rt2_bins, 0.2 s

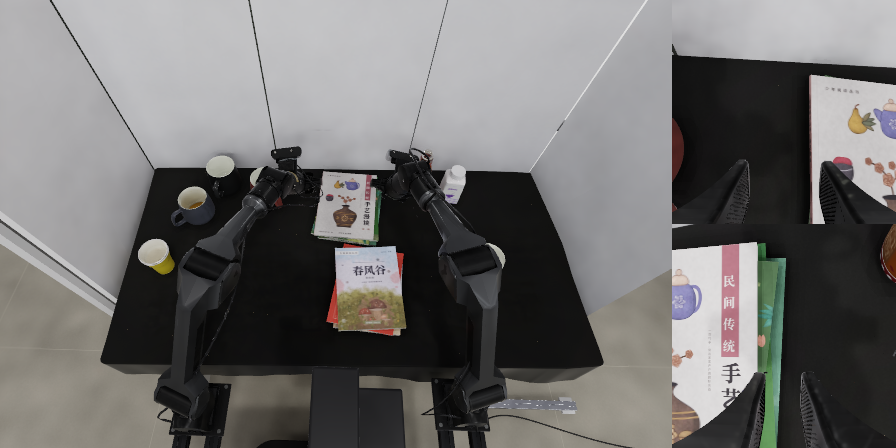R 520 -168 92, 41 12 -90, -13 -97 -19, 19. L 547 75 104, 58 -22 -79, -9 -97 21, 40. Camera -117 3 970, 52 -2 -85, -2 -100 1

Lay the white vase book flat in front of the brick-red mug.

0 132 134 124 129 128 130 209 130 119 122 127 128 127 167
